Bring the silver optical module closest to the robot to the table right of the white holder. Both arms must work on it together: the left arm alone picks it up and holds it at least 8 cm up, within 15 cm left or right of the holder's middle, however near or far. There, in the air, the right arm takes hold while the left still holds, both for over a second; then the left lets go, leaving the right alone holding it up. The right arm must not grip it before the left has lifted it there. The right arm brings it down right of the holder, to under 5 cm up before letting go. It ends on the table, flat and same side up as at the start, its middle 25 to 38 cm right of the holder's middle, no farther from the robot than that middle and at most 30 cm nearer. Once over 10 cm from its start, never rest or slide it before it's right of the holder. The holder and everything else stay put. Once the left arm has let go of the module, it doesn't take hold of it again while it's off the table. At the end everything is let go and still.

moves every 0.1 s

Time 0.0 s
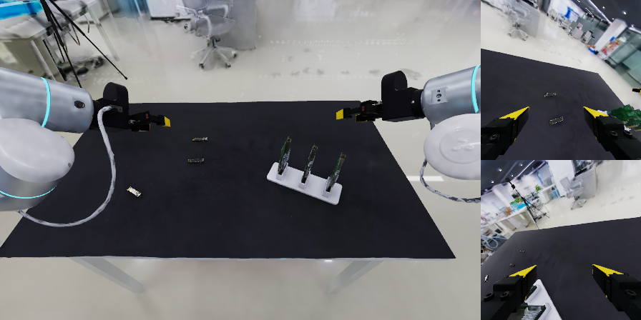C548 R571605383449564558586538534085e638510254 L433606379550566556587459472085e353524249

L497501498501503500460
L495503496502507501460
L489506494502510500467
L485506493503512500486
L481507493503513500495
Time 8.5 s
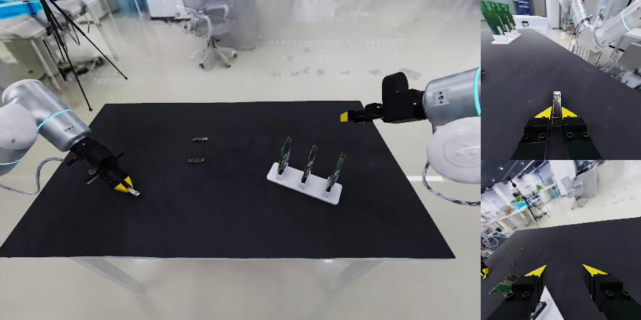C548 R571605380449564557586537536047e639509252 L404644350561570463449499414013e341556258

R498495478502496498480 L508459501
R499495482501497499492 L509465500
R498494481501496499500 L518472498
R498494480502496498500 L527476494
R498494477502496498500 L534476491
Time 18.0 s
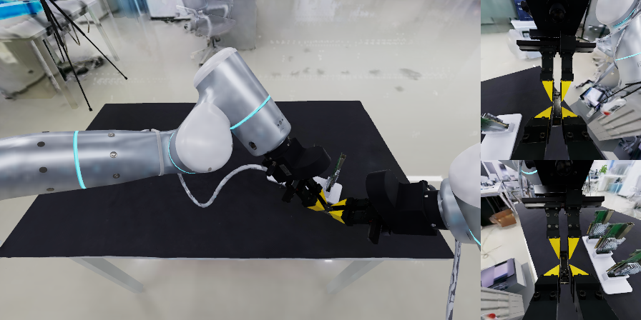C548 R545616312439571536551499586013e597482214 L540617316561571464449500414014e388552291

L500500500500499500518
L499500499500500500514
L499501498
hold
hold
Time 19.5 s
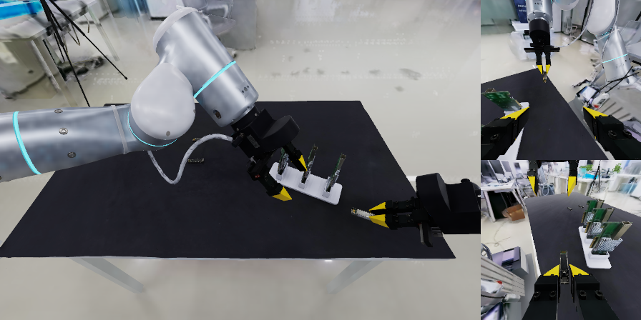C548 R569619311436571529541499591013e608483211 L523602324560571464449499414084e377544283

R528501503500502501490 L483488513
R532502499500498501490e496499502 L481488509
R541503502500499501490e496499505 L478485512
R532502504 L485489511
R531503503499501499490 L489492509
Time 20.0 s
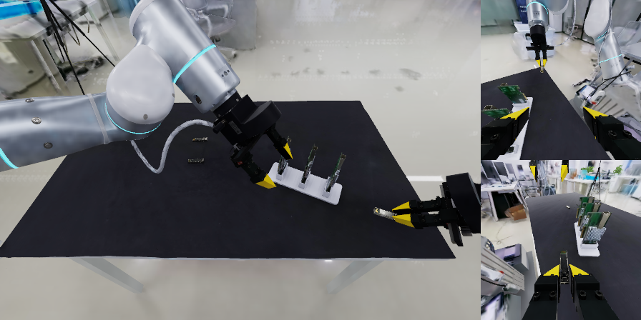C548 R582620311434570527537500593013e608483212 L515597327561571464449500414084e373541279

R534504499499498499490 L490493506
R543505502500499500490 L489492507
R529504503 L492494507
R528507502500500501490 L496497505
R531510499500497500490 L499499503
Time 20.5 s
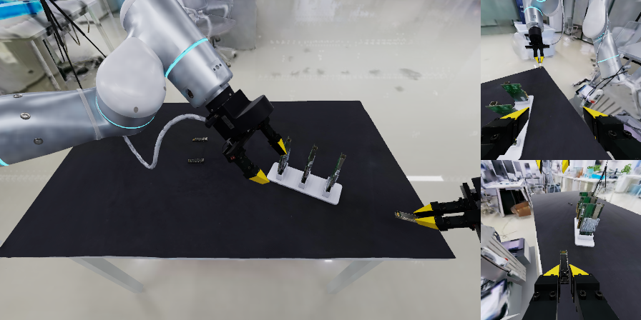C548 R596622311433571523532499595013e612484216 L512595328561571464449500414084e371540278

R540512500499498500490e517506518
R526509500
R525514501499501501490
R527521499500499501490
R532525499499499501490
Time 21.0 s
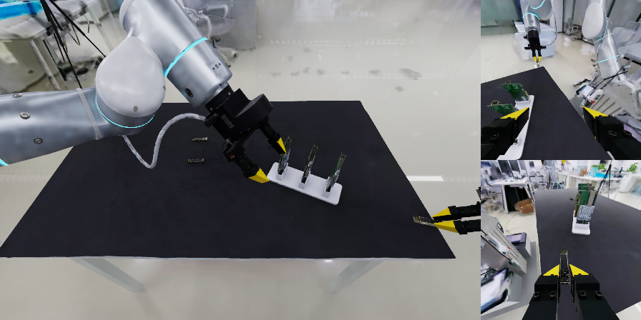C548 R609628311433571520527499596013e620487222 L512595329561571464450500414084e371540278

R520517499
R514520500
R512525499
R511526498499500501490
R508521498
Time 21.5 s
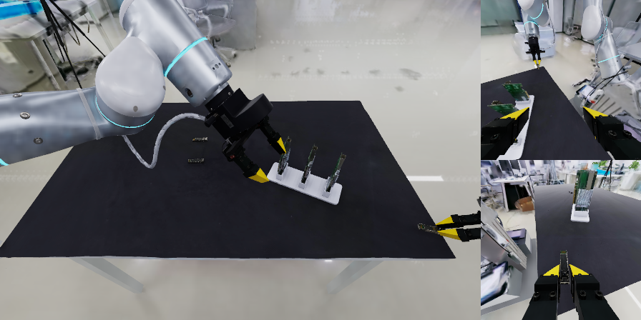C548 R616638311433571519527500596013e631492228 L512595329561571464450500414084e371540278

R505517499
R503515499500500501490
R502513499
R501511498
R501509498
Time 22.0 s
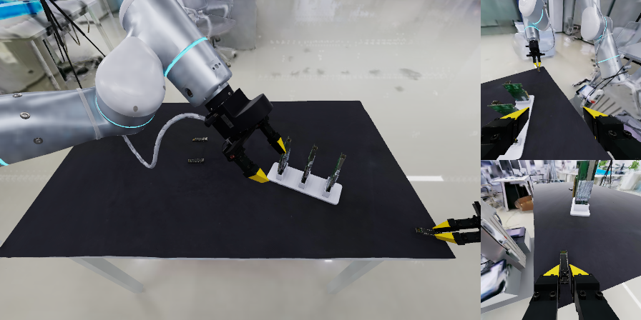C548 R618643311432571519527499596013e638496230 L512595329561571464450500414084e371540278

R500508498
R500506499
R500506498
R501507498
R501508498
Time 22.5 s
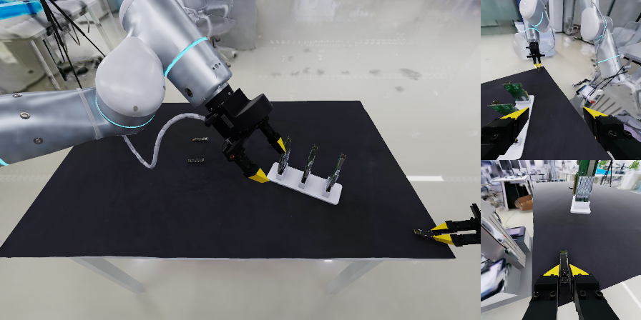C548 R619646311432571519527499596013e640498230 L512595329561571464450500414084e371540278

R500506498
R499503498
R500502499
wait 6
R500500499500499500519
R500500500500499500519
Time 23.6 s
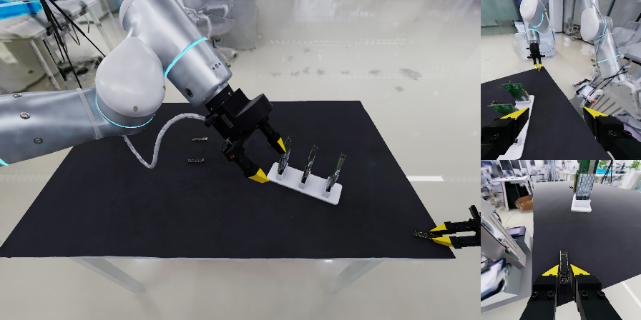C548 R619647310432571519527500596022e642499231 L512595329561571464450500414084e371540278

R500500500500500500514
hold
hold
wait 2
R503490499
R506480498
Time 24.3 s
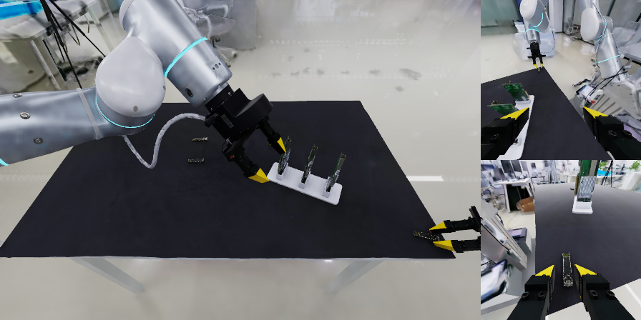C548 R618645309431570518526501596030e639498230 L512595329561571464450500414084e371540278

R515467500501500499540
R520458501501500498540
R527453501501501497540
R528452500502501496523
R526459500502501496510
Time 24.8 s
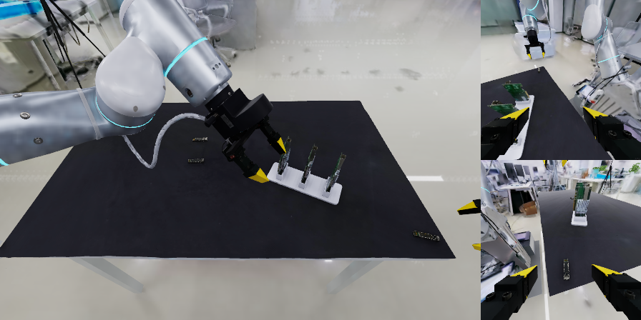C548 R625626307430569518526501597084e623489226 L512595329561571464450500414084e371540278

R521466500501501497500
R513481501
R507492503
R501497501
hold
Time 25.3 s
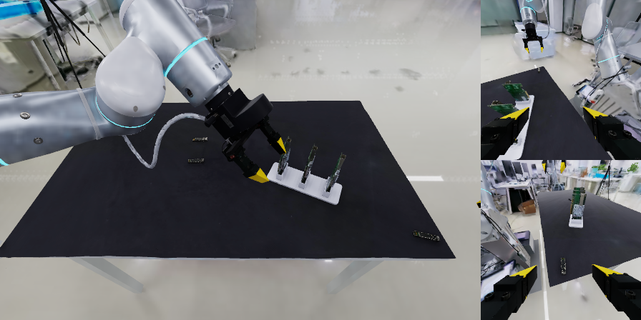C548 R629620307432571519527500596084e617486224 L512595329561571464450500414084e371540278

hold
hold
hold
hold
hold
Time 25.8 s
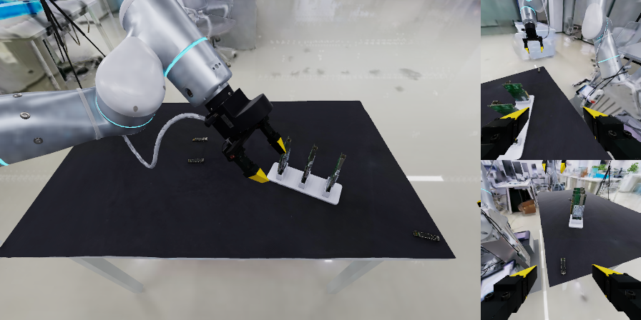C548 R629620307432571519526500596084e617486224 L512595329561571464450500414084e371540278

hold
hold
hold
hold
hold
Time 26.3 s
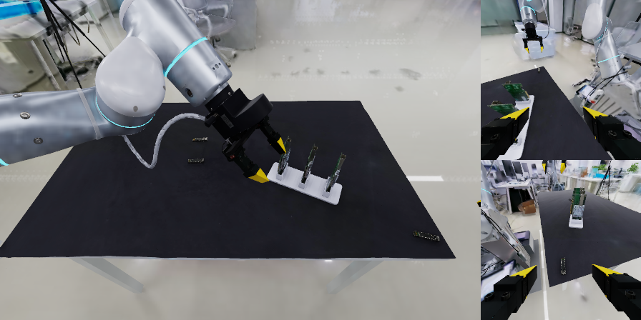C548 R629620307432571519526500596084e617486224 L512595329561571464450500414084e371540278

done
